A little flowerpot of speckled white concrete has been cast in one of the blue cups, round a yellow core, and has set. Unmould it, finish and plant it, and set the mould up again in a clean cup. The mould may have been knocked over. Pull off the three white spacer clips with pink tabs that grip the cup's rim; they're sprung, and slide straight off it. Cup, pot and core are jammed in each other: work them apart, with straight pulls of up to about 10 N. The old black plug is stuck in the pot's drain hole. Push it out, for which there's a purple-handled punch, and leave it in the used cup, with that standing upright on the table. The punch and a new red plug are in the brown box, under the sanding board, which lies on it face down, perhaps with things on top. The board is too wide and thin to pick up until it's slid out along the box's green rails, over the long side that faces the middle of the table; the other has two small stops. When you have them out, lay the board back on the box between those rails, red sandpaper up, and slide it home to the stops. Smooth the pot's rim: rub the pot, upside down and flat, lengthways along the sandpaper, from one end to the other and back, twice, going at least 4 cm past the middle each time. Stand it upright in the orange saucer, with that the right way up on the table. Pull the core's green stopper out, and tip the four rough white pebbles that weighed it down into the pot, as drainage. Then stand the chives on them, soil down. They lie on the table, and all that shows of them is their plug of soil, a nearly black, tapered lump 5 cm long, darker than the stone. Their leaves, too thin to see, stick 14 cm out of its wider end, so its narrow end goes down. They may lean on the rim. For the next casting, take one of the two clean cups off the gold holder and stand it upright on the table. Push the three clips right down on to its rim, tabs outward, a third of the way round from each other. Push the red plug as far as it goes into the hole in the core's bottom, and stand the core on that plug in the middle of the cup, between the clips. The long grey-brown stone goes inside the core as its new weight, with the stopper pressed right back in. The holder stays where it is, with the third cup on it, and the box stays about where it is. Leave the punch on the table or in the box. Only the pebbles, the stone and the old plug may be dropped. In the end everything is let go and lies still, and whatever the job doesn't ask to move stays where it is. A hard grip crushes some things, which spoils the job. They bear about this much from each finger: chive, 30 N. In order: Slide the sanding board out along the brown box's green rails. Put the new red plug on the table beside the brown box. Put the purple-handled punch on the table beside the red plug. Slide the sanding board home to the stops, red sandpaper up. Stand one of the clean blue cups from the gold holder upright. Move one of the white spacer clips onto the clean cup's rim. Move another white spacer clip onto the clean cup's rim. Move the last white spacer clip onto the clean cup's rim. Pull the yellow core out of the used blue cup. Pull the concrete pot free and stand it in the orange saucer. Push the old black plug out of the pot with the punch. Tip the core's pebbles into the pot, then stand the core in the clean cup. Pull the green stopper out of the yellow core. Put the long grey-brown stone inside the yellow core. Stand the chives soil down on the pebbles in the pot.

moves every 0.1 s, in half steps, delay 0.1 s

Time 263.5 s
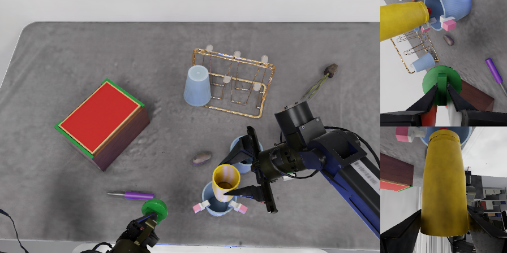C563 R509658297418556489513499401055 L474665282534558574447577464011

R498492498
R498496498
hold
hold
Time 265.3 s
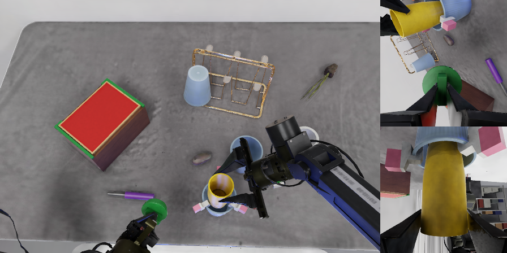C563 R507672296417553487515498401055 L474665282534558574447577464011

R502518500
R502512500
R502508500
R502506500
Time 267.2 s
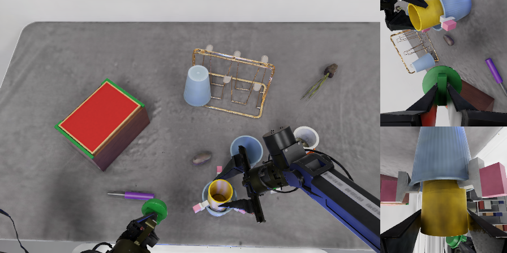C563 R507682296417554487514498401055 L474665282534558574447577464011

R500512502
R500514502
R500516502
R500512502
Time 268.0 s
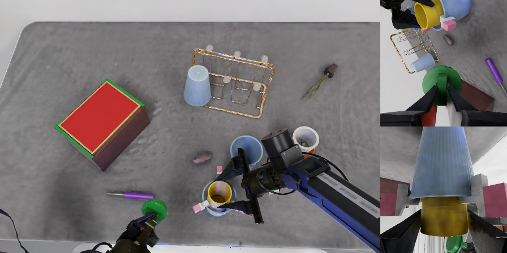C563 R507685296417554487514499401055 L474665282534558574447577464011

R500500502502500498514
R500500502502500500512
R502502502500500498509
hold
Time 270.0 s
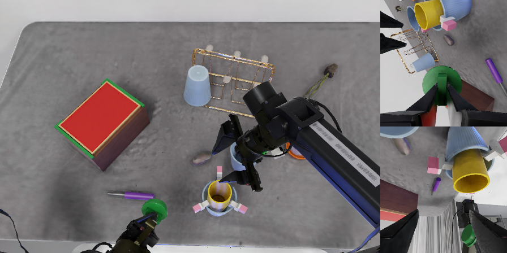C563 R504670309442581486518497402066 L474665282534558574447577464011

R454524530505500471500
R457536534509500466500
R467536524506500473500
R482542523505498471500
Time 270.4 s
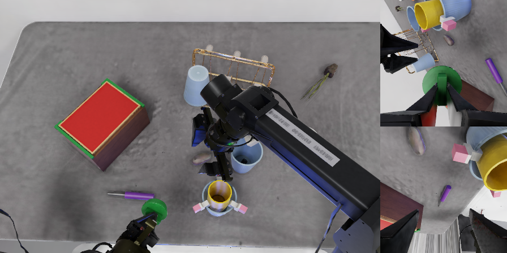C563 R495674315456589490520499402066 L474665282534558574447577464011

R487552533508494464500
R493562532509490458500
R502562526509490456500
R512558524511490456500
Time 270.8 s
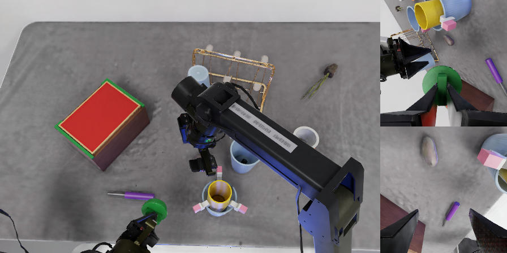C563 R491683321476597494524500403066 L474665282534558574447577464011

R514558524511488456500
R516554522511488458500
R517548517510490462500
R514538512509492470500
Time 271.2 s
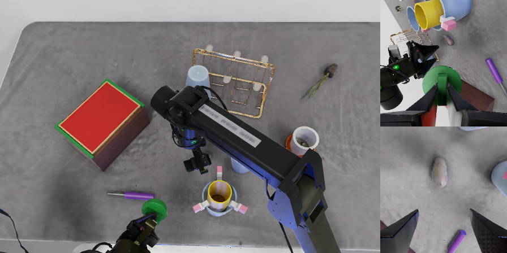C563 R492693326501600500531500405066 L474665282534558574447577464011

R513532508505496479500
R511528504504498487500
R511526504502498489500
R507524503503498491500
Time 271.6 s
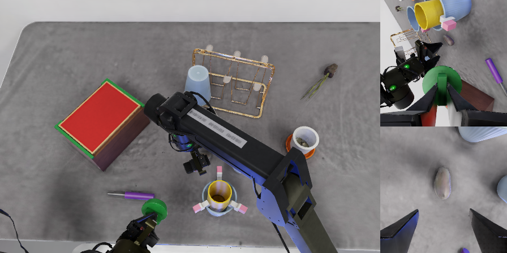C563 R494698327511599504534500406066 L474665282534558574447577464011

R507522503501498492500
R506524501501498492500
R508524501501498492500
R506520501501498494500
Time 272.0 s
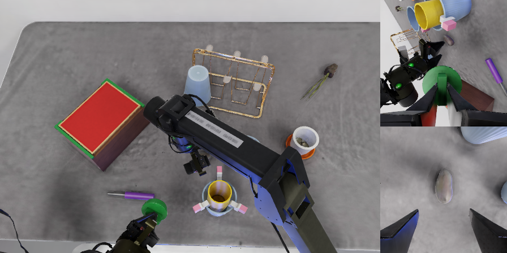C563 R494701328513599505535500406066 L474665282534558574447577464011

R506516501501498494500
R506512499
R506510497
R506508497
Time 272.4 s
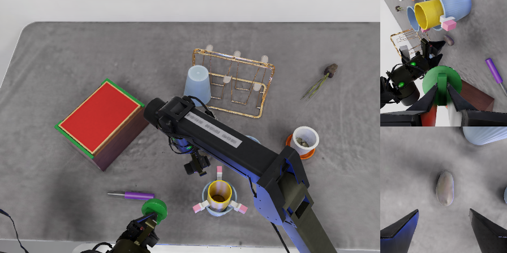C563 R494702328514599506535501406066 L474665282534558574447577464011

R506508497
R506508497
R506506497
R504504497
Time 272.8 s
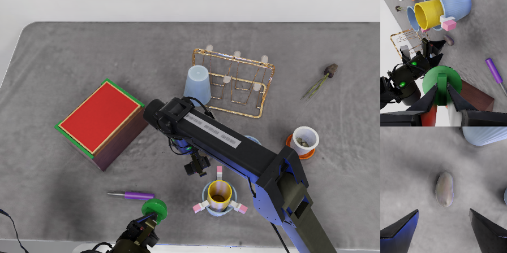C563 R494703328515599506536500407066 L474665282534558574447577464011

hold
hold
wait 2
R504516501500502500490
R507532503500502500490
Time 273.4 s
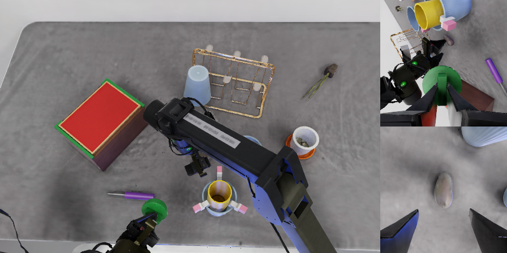C563 R495704328517598505536499407062 L474665282534558574447577464011

R503534508500500502495
R500528512
R499522508
R499514506
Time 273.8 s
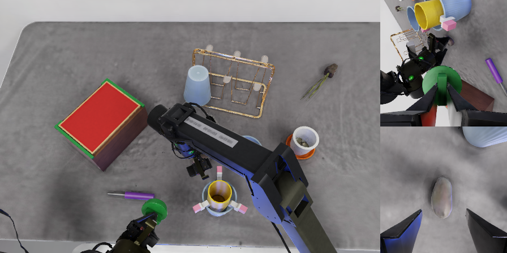C563 R496710328517598505536498407057 L474665282534558574447577464011

R499510506
R499512506
R501516504
R499516504
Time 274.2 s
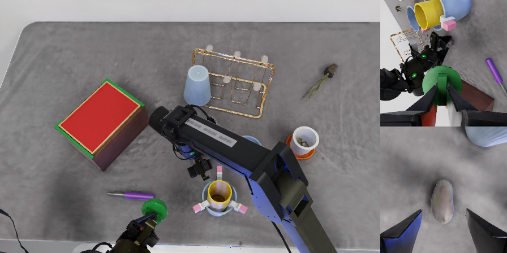C563 R497712328517598505536499407057 L474665282534558574447577464011

R499514506
R499510506
R499506504
R499502504
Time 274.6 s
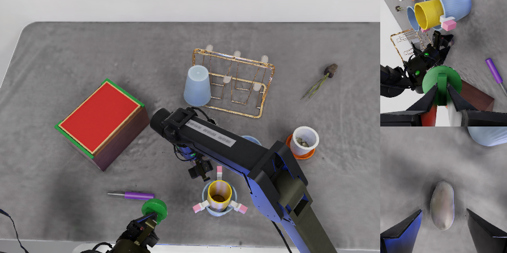C563 R497715329517598505536499407057 L474665282534558574447577464011

R499500504
R499500504
R496500503
hold
hold
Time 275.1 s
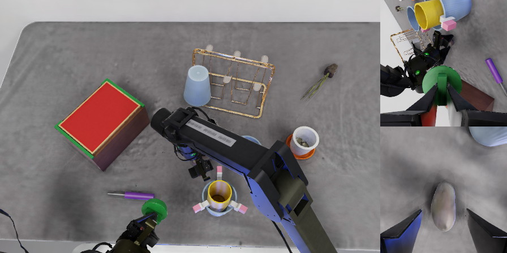C563 R497715329516598505536499407057 L474665282534558574447577464011

hold
R498500500500502500460
R500500500500502500460
R500498500500500500460
R500498500500500500471
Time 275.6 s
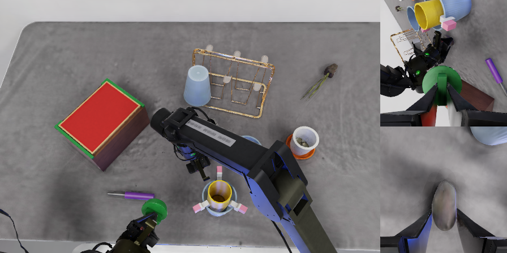C563 R497715329516599505536499407030 L474665282534558574447577464011

R500498500500500500471
R500498500500500500471
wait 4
R502462500
R502424500
R500406498502508510490
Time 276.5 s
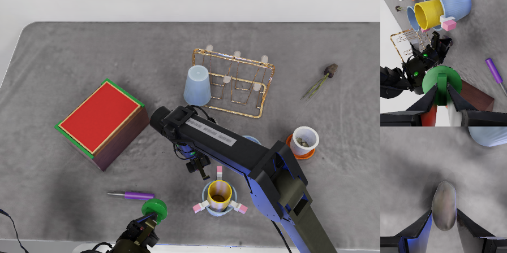C563 R497709329516599505536499407030 L474665282534558574447577464011

R497406496503516520490
R495430497503522528490
R492452499504524534490
R490464502504524538490
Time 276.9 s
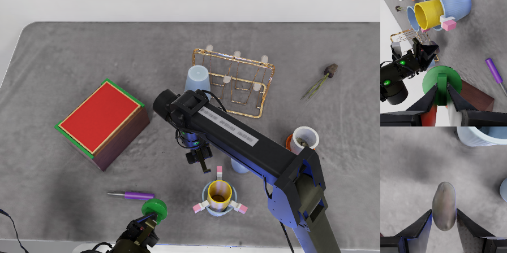C563 R496695329504600506526505404030 L474665282534558574447577464011

R487466504505524540490
R485462505505524542490
R484460503505524544490
R486460500505522544490
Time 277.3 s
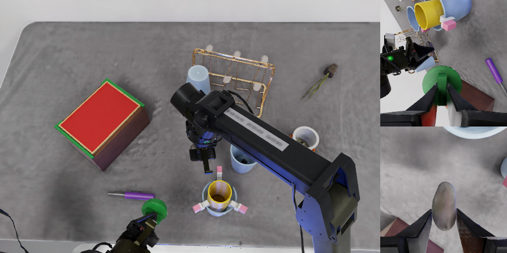C563 R496689328479597509506511401030 L474665282534558574447577464011

R488456500505520544490
R489452498506518546490
R491450495506518546490
R492446491504516548490
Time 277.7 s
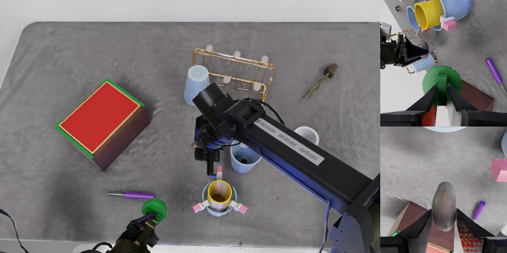C563 R496682326457589515490512401030 L474665282534558574447577464011

R496444487504514548490
R499440482504512550490
R500436478506510550490
R503434471506506550490
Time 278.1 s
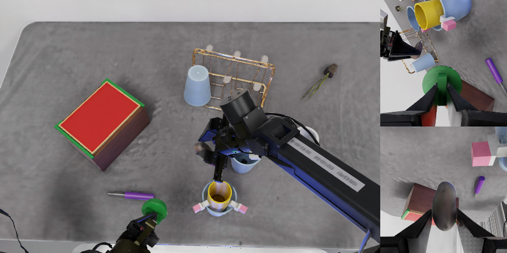C563 R498673322436574521477508403030 L474665282534558574447577464011

R507434466507504552490
R510436460507502552490
R513434453507498552490
R515438445509494551490
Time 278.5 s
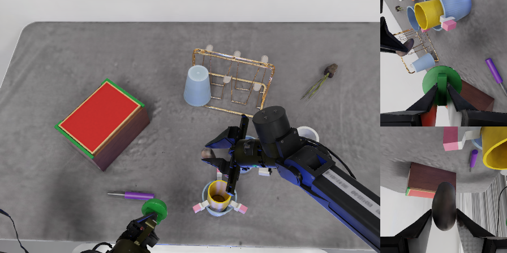C563 R501666315421556525472503404030 L474665282534558574447577464011

R518442438510492549490
R509456458508494535490
R510470462509492531490
R513482457511490529490
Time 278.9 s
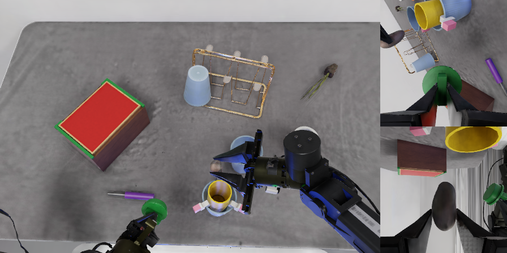C563 R505660305409533525473499404030 L474665282534558574447577464011

R513482453511488529490
R507478466510490525490
R503488481509494517490
R500498490508496511490
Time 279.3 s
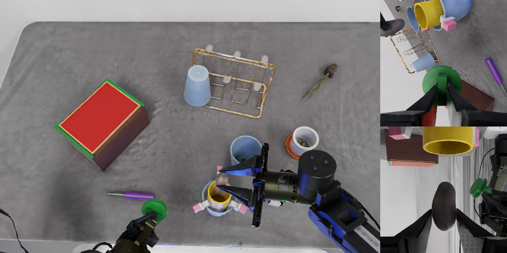C563 R507660299405523522477498403030 L474665282534558574447577464011

R499502492507496507490
R499498492509496507490
R499496492509496507490
R499498492509496507490
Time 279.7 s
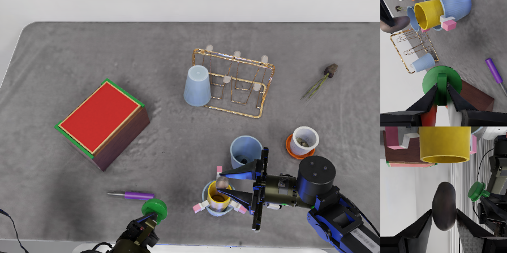C563 R508664298405521522477497403030 L474665282534558574447577464011

R499498494507496507490
R499496494507496507490
R499488494507496507490
R497484494507496507490
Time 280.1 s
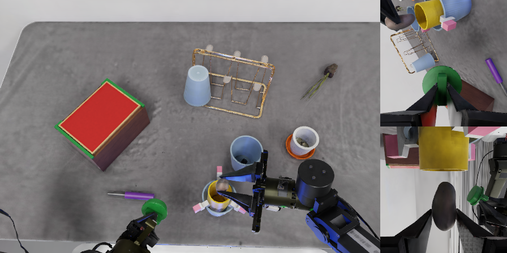C563 R508666297405520522477497403030 L474665282534558574447577464011

R497484496507496507490
R499486494507496505490
R499484494507496505490
R499486494507496505490
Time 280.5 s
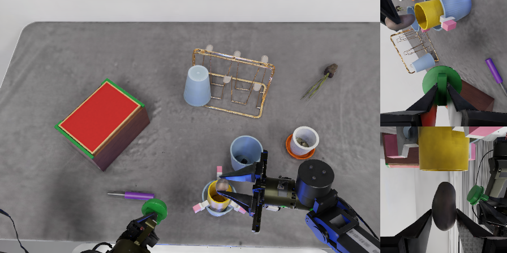C563 R508666297404519521478498402030 L474665282534558574447577464011

R499488496507498503490
R500492498
hold
hold
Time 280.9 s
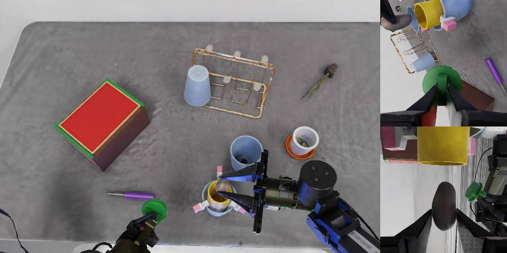C563 R508664297404517521479500402030 L474665282534558574447577464011

hold
R500518500
R500532502
R502534500
R500522502
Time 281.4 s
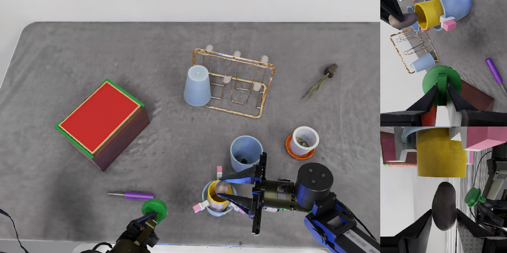C563 R508670297404518521479499402030 L474665282534558574447577464011

R500516502
R500514500
R500514500
R500514500
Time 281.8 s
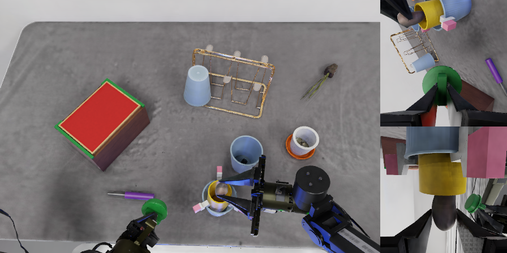C563 R508673297404518521479500402030 L474665282534558574447577464011

R500514500
R500512500
R500504500
hold
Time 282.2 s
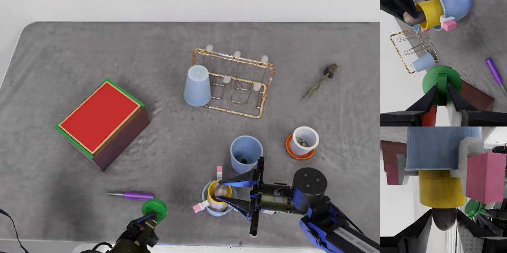C563 R508675297404518521479500402030 L474665282534558574447577464011

hold
hold
R502500500500498502515 L517488505487492504491
R502502500500498500515 L534478511471486507491
R500500498500500500512 L545478515462484504491
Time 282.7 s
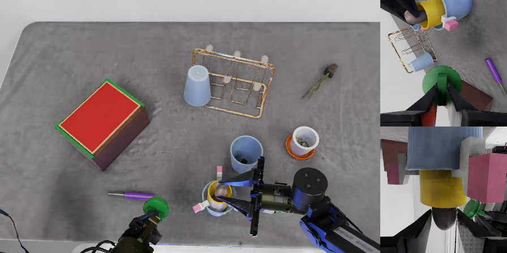C563 R508675297403517520480500402042 L477662283529564571449573455011

L545486515459484507491
R530500495 L541492514461486507491
R559496490 L536498512463488506491
R554498483 L524502508472492505491
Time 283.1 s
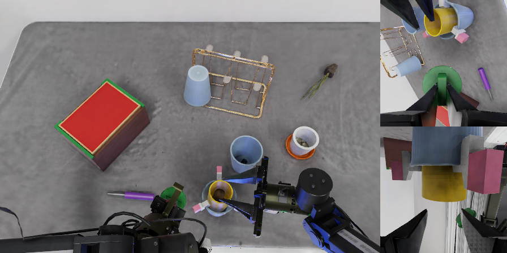C563 R513673297404516523477502403043 L486658287520580557454559434011

R552494483495496497500 L528506508470490503491
R561486490495496497500 L534506509464486502491
R543488493 L527508506472490501491
R505488515496496499500 L520510499476492500491
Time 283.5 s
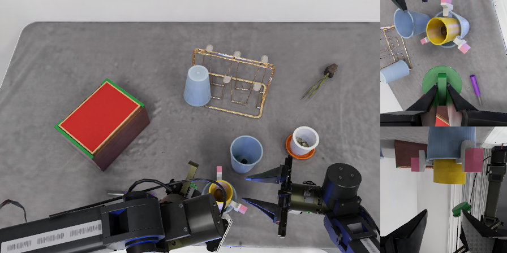C563 R523671296404518523477501403043 L491659290516588545458547422011

R479480544495500497500 L524506500475490498491
R474470565 L531508503471488497491
R482490572497506494500 L531510503469486497491
R490510575495506495500 L533510501469486497491
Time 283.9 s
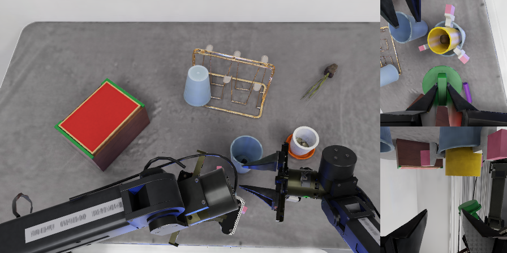C563 R520668306405521521478498403043 L497659292515594531466534412011

R495520570495506495500 L531510501471486497491
R490528562499504494500 L533512501469486495491
R485536559499504494500 L535514502466484493491
R487532545 L531514501471488495491
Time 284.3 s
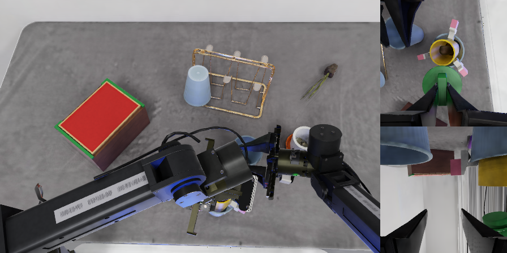C563 R518673317406525523475494403043 L502660294516597519475522406011

R494512523 L531520501471488495491
R497500509 L531524503470486493491
R499498504 L527524502473488494491
L520524497483494495491
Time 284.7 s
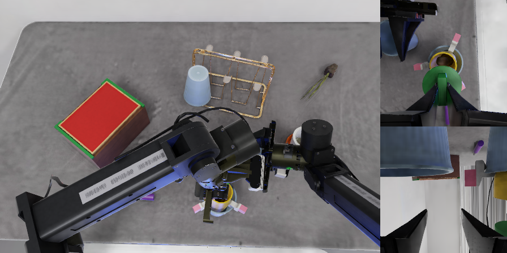C563 R517676321406526524474495403043 L508664296518598505485507401011

L513524494489498496491
L509524494491498497491
L507518495493498497491
L507514495493500497491
